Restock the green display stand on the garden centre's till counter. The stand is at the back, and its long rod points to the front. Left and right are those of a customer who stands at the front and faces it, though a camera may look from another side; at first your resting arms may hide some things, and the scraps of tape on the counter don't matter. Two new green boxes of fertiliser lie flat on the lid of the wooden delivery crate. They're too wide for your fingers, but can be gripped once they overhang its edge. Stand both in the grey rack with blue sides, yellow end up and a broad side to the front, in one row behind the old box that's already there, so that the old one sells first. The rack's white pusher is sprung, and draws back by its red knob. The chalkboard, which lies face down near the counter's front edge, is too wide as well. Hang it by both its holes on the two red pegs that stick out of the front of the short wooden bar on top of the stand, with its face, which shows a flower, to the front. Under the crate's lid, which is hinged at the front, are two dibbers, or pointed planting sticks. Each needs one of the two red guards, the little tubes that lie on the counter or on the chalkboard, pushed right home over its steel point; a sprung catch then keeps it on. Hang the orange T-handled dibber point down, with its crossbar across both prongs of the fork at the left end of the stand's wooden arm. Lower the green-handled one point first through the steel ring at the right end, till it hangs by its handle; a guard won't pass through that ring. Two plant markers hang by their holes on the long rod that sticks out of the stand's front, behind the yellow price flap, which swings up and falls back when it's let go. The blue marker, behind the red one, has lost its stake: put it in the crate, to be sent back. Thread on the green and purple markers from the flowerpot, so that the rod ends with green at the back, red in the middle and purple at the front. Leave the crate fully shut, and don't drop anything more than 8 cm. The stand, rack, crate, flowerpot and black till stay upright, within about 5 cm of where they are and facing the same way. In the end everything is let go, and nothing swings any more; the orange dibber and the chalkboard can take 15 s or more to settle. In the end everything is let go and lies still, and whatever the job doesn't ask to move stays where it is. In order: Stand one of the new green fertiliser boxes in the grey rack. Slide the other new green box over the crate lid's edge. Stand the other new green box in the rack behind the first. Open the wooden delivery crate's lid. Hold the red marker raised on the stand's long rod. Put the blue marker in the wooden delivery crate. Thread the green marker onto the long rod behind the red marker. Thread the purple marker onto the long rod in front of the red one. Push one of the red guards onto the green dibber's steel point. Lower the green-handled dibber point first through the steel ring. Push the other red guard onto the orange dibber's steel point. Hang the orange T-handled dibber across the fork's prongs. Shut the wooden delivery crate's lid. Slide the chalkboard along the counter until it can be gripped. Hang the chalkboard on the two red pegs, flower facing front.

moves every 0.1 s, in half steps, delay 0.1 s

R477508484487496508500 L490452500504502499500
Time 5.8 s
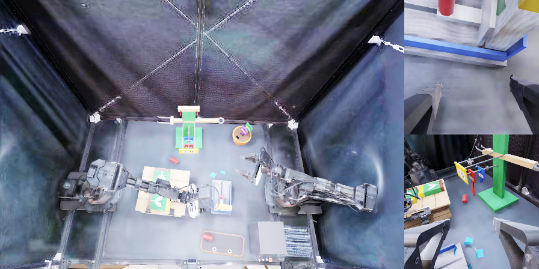C565 R552754336414536535458486410061 L521798295566575494513481403061

R454516469474492516500 L478406500506504501500
R438524457463488520500 L471362497506504497500
R436524456459486521500 L465350496506504497500
R436522454457484519500 L442366495506504501500
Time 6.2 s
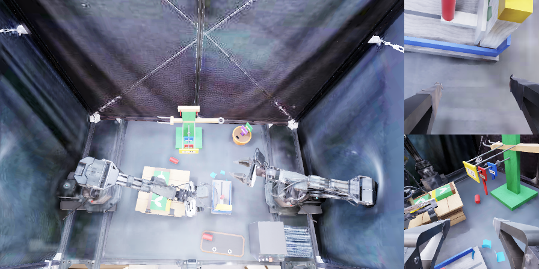C565 R543757330409533524464462415061 L515782296564577496511486402061

R438522454454482516500 L422380497507506503500
R438520454448480515500 L396418497506508511500
R434512454443480513500 L376452498505508519500
R432508458437480510500 L366476498506510525500
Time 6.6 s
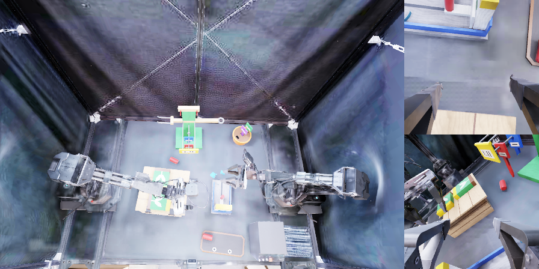C565 R534763322405531506475436427061 L501768296560580497509490401061

R433508460433478509500 L364488498507512527500
R437508464432476505495 L364496498507512529500
R442508465431474501495 L362502500505512530500
R444506467433472497500 L364514500506514534500
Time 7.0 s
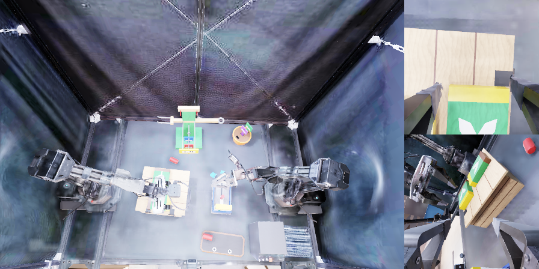C565 R521768313406526477483408465057 L474767296543590497502496400061

R446506466432470495500 L364526500506516537500
R465496482459480499500 L368542497508516547500
R483488495484490503500 L370550497509516553500
R493484505 L416536498506512536500
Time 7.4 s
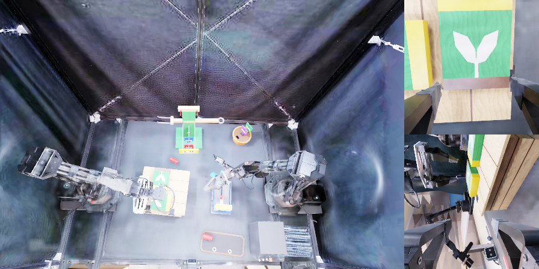C565 R515771307412520457482402492057 L451773296517599499493500400061

R495484509 L462516500503506518500
R496484511 L488504500
R497484509
R497484507
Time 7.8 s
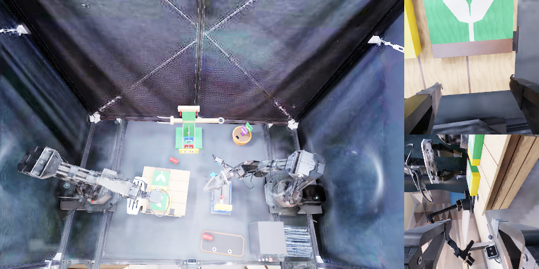C565 R515771308412520457482402492057 L446775296510599499490500400061

R499488504
R499490504
R498494502
R498496500
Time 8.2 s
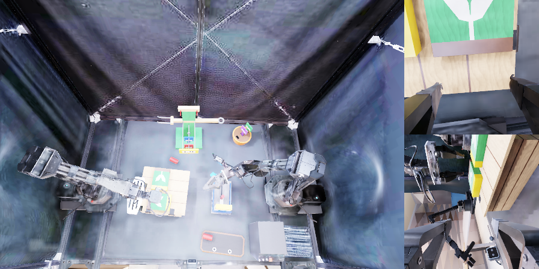C565 R514769309411519458483402492057 L446775296510600499490500400061

hold
hold
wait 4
L502520500500500500485
L502542500500498498485
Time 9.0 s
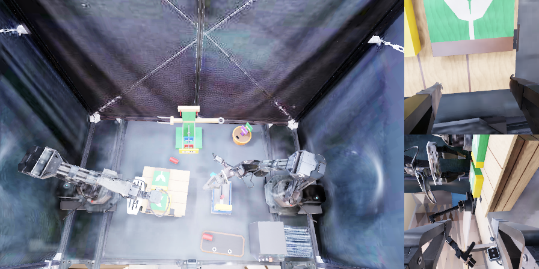C565 R514769309411518458484402492057 L446775296509600500490500400058

L514536500500498500491
L526520498
L541506489500482500500
L558498480499466496500
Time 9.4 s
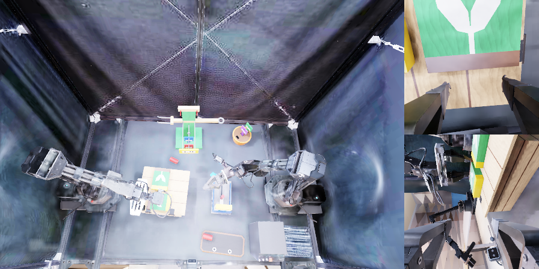C565 R514769309411518458484402492057 L449781296508600500494500400046

L569494476499454496500
L573494476499450496500
L576494481499448496500
L577492487501448496500
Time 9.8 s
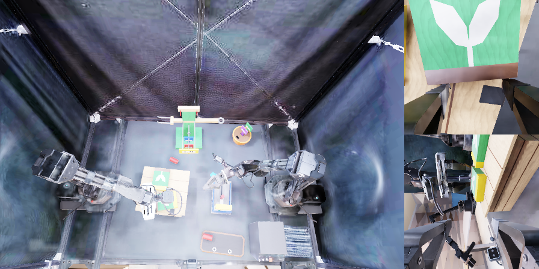C565 R514769309411518458484402492057 L460781291508600502524500403046

R493516495 L575492502501464496500
R483532493 L573492514501480496500
R478548487 L572492529500488498500
R477552485 L573490537499492496500
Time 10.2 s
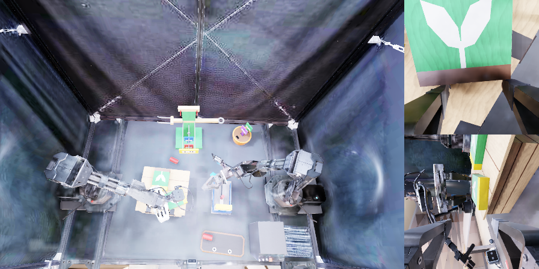C565 R512773309411518459484402492057 L472782291507600504539501408046

R486538488 L558490533499494496500
R492520491 L542488523
R499510494 L516470512503510483500
R501508494 L496450503505520469500
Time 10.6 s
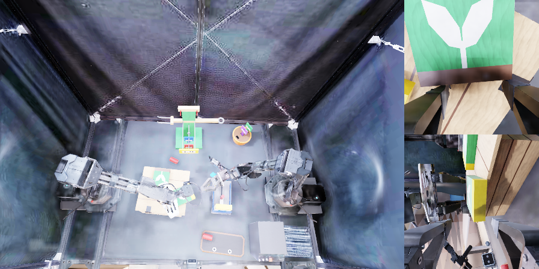C565 R510776308411518459484402493057 L478782295509600504539501408046

R501508494 L494444499506534450500
R501508494 L497448494506544438500
R501506496 L502454498507548434500
L502454500509548434500
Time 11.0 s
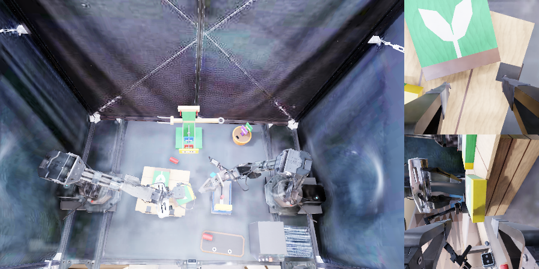C565 R510777307411518458484402492057 L478775294535593503519496402046

L502456498509548434500
L502458498507548434500
L500468500505530457500
L502480510498506478500
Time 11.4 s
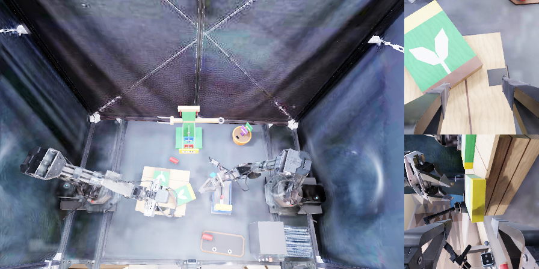C565 R510777307411518458484402492057 L478768293568572490484501401046

L501490508497498492500
L501494506
L501494508
L501492506
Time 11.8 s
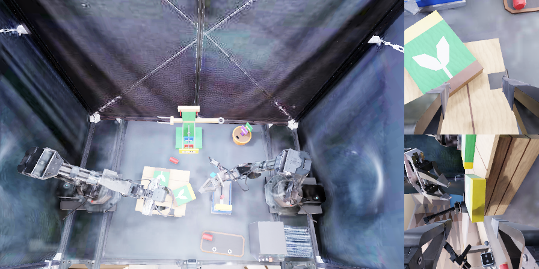C565 R510777307411518458484402492057 L478768293570571489484500401046

L501494506
L501496504
hold
hold
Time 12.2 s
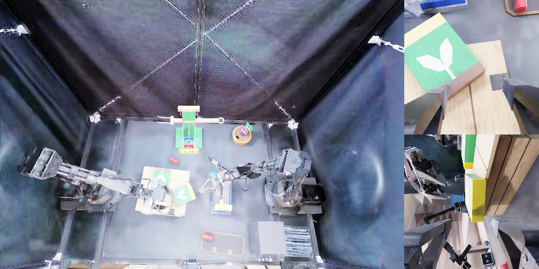C565 R510777307411518458484402492057 L478767294571570489485500401046

hold
hold
R479508493500502500494
R460514488500502500494
R449514486500502500493
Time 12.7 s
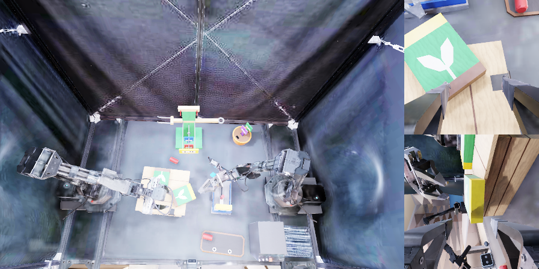C565 R508778306411518458483402492053 L478767294571570489485500401046

R451510488
R456506491502502502494
R460504490502502502495
R471492495500502502492
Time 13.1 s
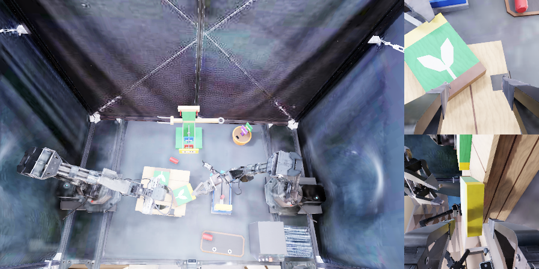C565 R500781303411519459483402492045 L478767294571570489485500401046

R482480499500500502494
R488472502500502502492
R490464504500502502494
R492468501498500502484
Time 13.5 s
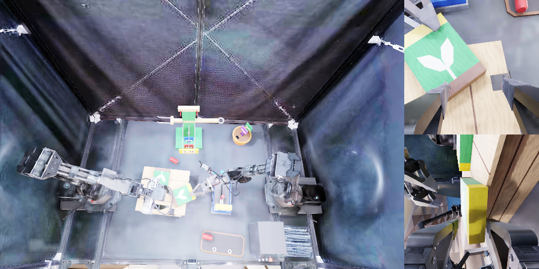C565 R498780302411520459482402491036 L478767294571570489485500401046

R492476501499500504486
R492482503501500504480
R492482503501502504486
R503456508503502504478
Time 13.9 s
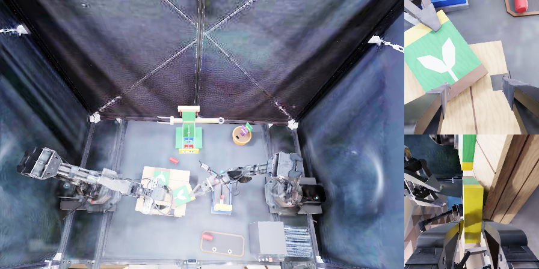C565 R498779302411520459482402492022 L478767294571570489485500401046

R516430514507504505478
R530420521537512504478
R537426528567520501490
R545432525583522497490
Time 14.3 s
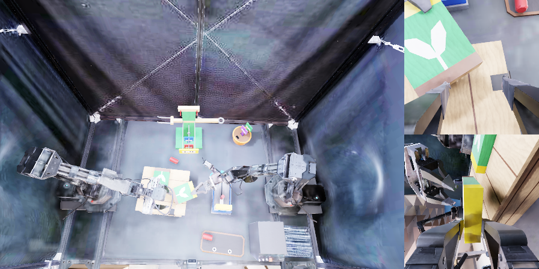C565 R501771304410525466482404477022 L478767294571570489485500401046

R549436516582520491490
R558446509574514482490
R563452504567510475490
R568462497562500468490
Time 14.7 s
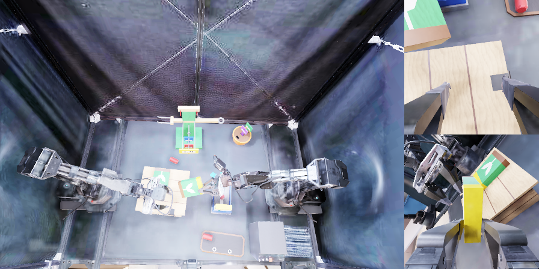C565 R512760307411545494471434431022 L478767294571570489485500401046

R567464491557494462490
R568468483543486454490 L546504523506496489500
R570472480538482449490 L592508544511492478500
R572480480531476440490 L623508561512494472500
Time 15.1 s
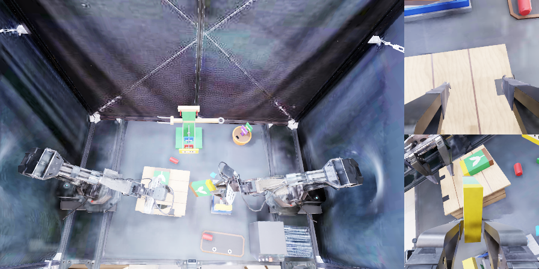C565 R525757304427568506465471411022 L484768297574566493488503401046

R572484480525470433490 L634504561509500470500
R570496484516468424490 L635508559504504473500
R569506487511466419490 L635510557500508474500
R565514491502464415490 L630528541494520479500
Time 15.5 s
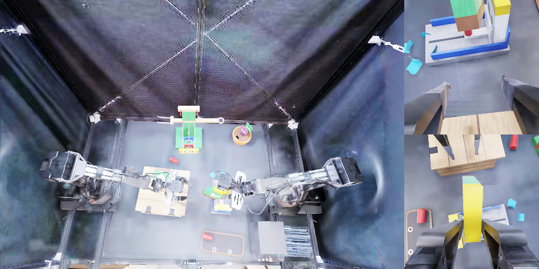C565 R538757300464593505481498402022 L507771308584554495489508401046

R560516496496466414490 L628544524493530483500
R535508502493484444490 L613570498490538487500
R513498504496498476490 L599586476487544492500
R498492502 L561556476489530496500
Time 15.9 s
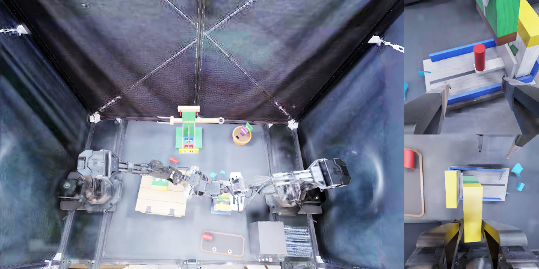C565 R547760300500600501498501400022 L525781310585547477473503404046

R495492505 L528520487493514497500
R495494505 L512494496
R492494503 L506490499
R497496505 L504488501
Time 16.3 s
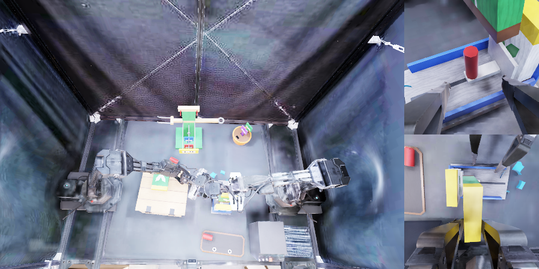C565 R546760300501600501498501400022 L530787307583546467463500407046

R496498503 L504488501
R498498502 L504490501
L502492502
L502492502
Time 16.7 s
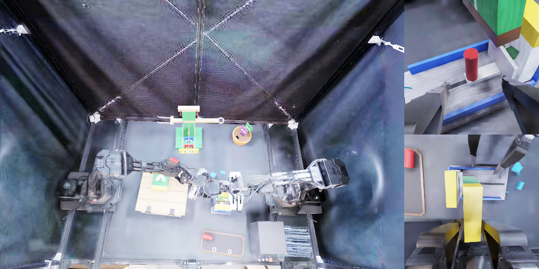C565 R546760300501600501497501400022 L531787307583545467463500407046

L502494502
L502494500
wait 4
L519508493
L538520486
L545536480
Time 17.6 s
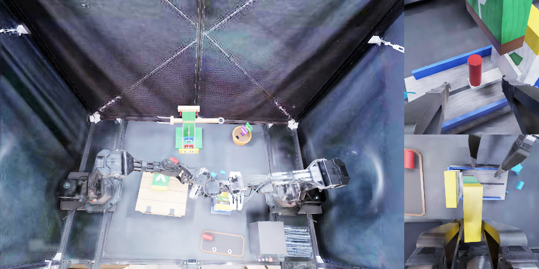C565 R546760300501600501496501400022 L534786308584543468465500406046

L544546472
L540542473502502502489
L535538476502502502489
L519530483503502504478
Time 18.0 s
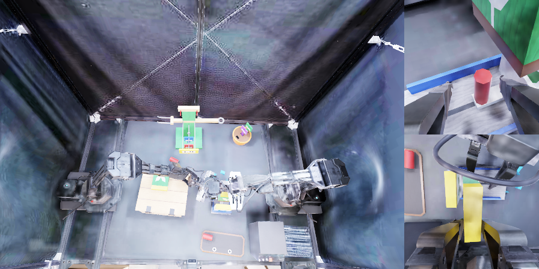C565 R546760300501600501496501400022 L542791305584543468465500406037

L508520489500502502483
L501514504500502502490
L502512526
L501512540
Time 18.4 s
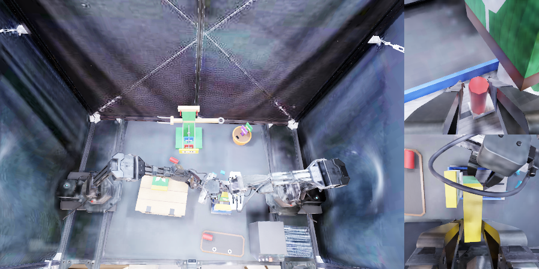C565 R546760300501600501496501400022 L543792303583544466463500407020

L501512555
L501512565
L501510565
R498504498502500502490 L500512563
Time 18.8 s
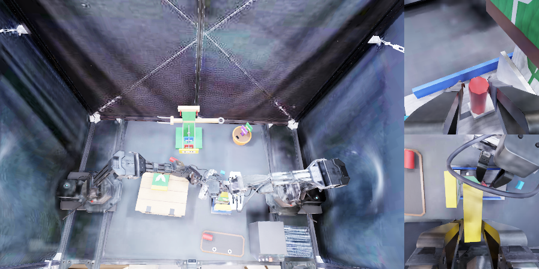C565 R546760300501600501496501400022 L543792310583544466462500407020

R497510496503500506490 L500510563
R497516494503500508490 L500510549
R501522494505500505490 L500512535
R503520493505500505490 L498512527
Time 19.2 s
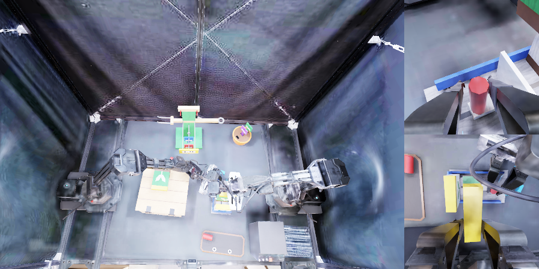C565 R545761300498600502495502400022 L543792314583544466462500408020

R505518493505498505490 L498512525
R505518493505498507490 L500510524
R503518493505500507490 L500510524
R503526495505500505490 L499510520
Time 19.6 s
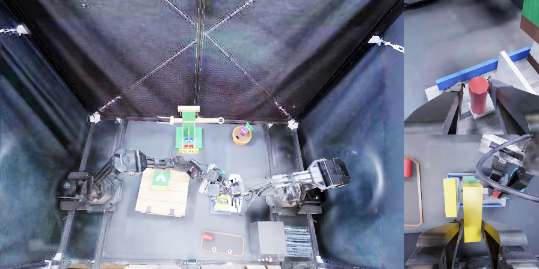C565 R544764299493600505494504400022 L543792315583543466462500407020

R506534499 L498508514
R507544503 L497508507
R509552505 L499506504
R510558509 L498506502
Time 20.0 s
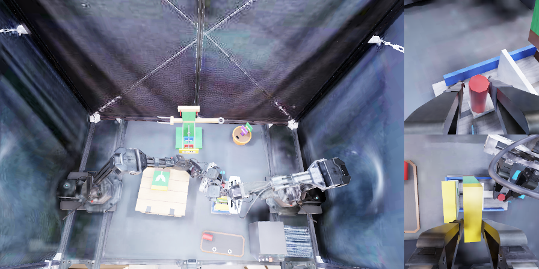C565 R544770299491599506494505400022 L543793317583544467463499407020

R510562511 L498504502
R510544509
R509524507
R509512507
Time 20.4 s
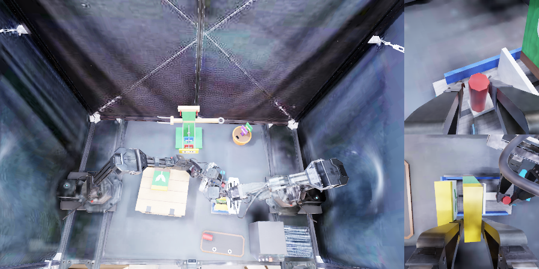C565 R544777299491599506494505400022 L543793317583544467463499407020

R509510505
R509510505
R505506503
R504504501
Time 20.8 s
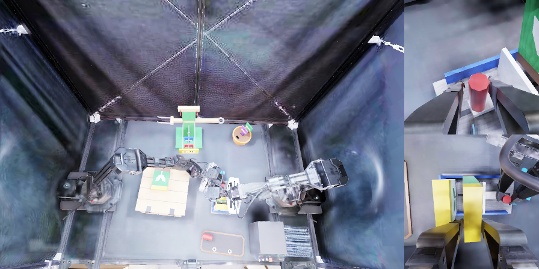C565 R545778300492599506494506400022 L543793317583544467464499407020

hold
hold
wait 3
R504502501
R509502503502502500490
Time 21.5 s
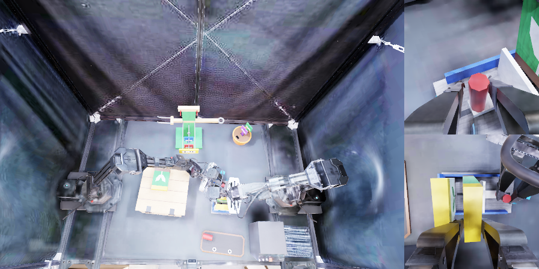C565 R545778300492599506494506400022 L543793317583544467464499407020

R507502503501502496490
R504502501501502494490
R496504501500502488490
R486502500499502482490
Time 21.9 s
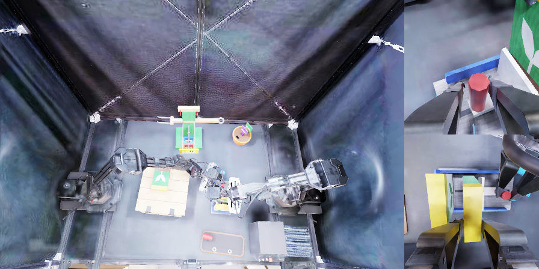C565 R546779301495600507494507400022 L543793317583544467464499407020

R486506500499502482490
R488508500500500486490
R489510498499500494490
R491512497
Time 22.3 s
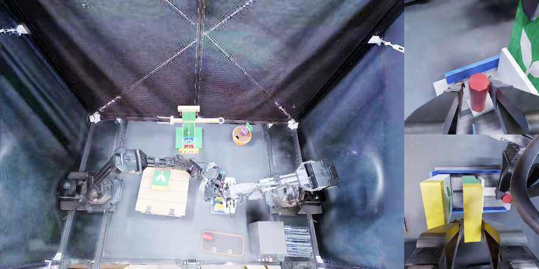C565 R544782301506600508495508400022 L543793317583544467464499407020

R493506495
R495500497
R497496496498500500514
R497496496498500500505
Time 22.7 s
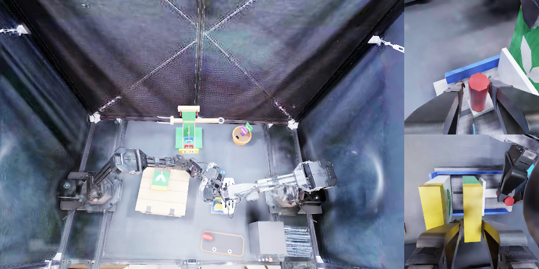C565 R544783301506600508495508400023 L543793317583544467464499407020

R500478498
R500460498
R516444497 L500500486
R532434497 L500500474
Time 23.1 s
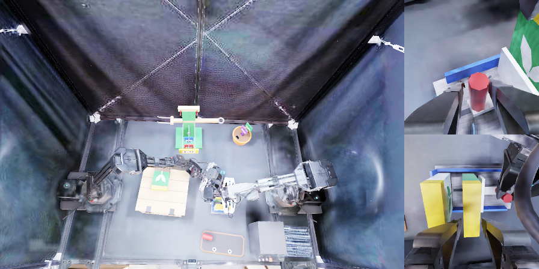C565 R545780301508599508495508400027 L543794317583544467464499407020

R550430494499500504507 L500498462
R564430494498500502507 L500494451
R547456492 L502490449
R523480492 L502484451
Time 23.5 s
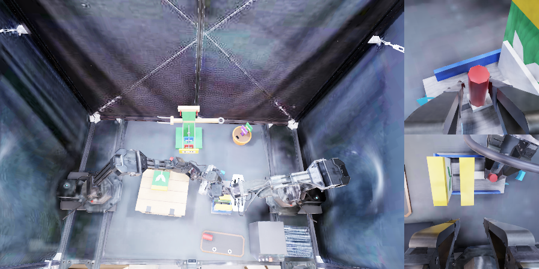C565 R554768301506600507494507400033 L543796314583545468465499406020

R511496492 L503480459501504496514
R507498493 L503478467501504496514
R505498493 L477462484501504496508
R505498493 L453446496
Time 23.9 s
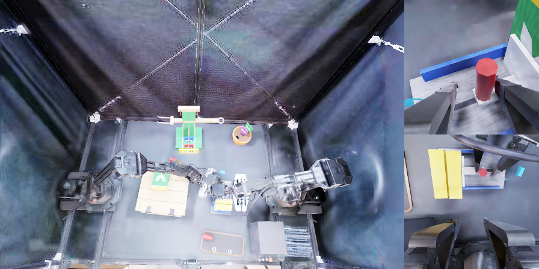C565 R554767301506600507494507400033 L541797311583547469465499406033

R503500495 L446402505519494491500
L451366508538486488500
L436360490550482494492
L416370471549484500492
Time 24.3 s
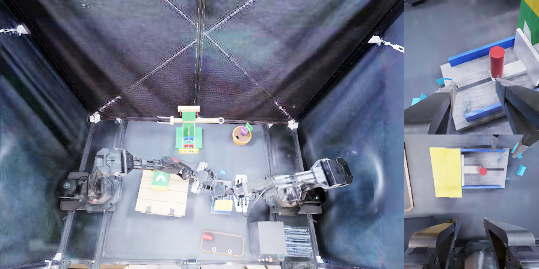C565 R555767300506600507494507400033 L532784318586548484473515405032

L388408462543490513491
L370442461536492524495
L358468463532498533493
L356478461529504538495
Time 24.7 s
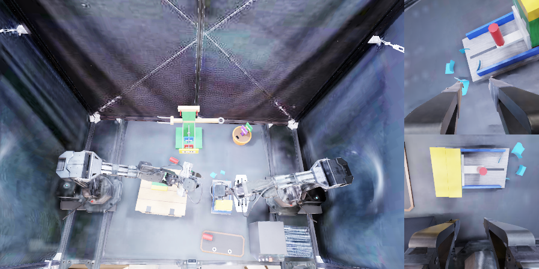C565 R555767300506600507494507400033 L509769317579561509477543413020

L353486459517510544492
L351490460513514544494
L351492460505516546493
L354494461502520548500
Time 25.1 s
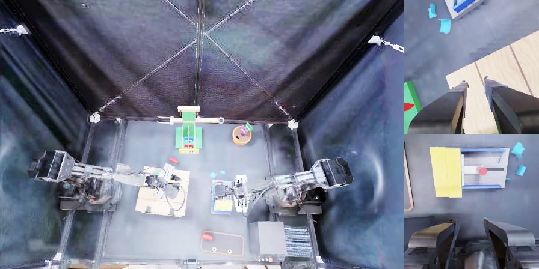C565 R555767300506600507494507400033 L485767315562577514463545419012

L355502467495522554500
L354512475489520557500
L368538495479510568491
L381558514473502581492
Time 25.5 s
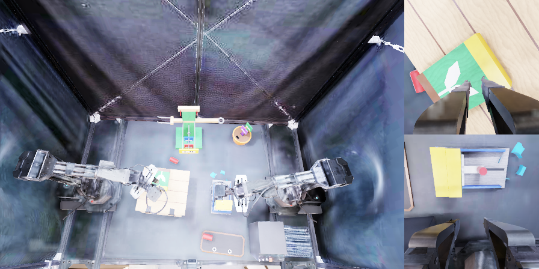C565 R555767300506600507494507400033 L456769313529596504439522424001

L429544512481498556500
L477514498490500524500
L504500487497504505500
L511498490
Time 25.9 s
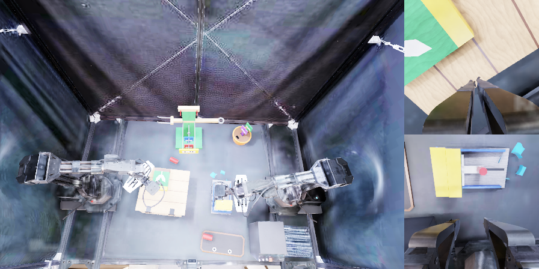C565 R555767300506600507494507400033 L445775315505600496439500420000

L513498490
L513498490
L509498490
L505500493
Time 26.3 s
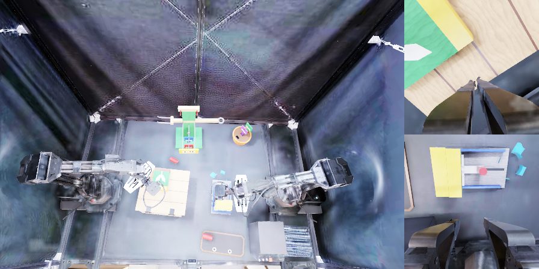C565 R555767300506600507494507400033 L446774315505600496438500421000

L504500497
hold
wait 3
R486498510496516525500 L500522500
R469494519492534550500 L502546500
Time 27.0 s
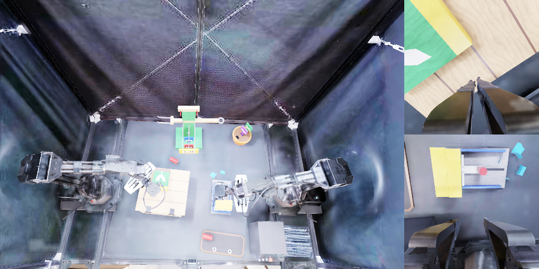C565 R554767300504600506493507400033 L447775314505600496438500422000

R460490531486546563500 L510544498
R457490533484548563500 L519530495
R455490536480550562506 L534514486
R455492534478548560506 L551504479
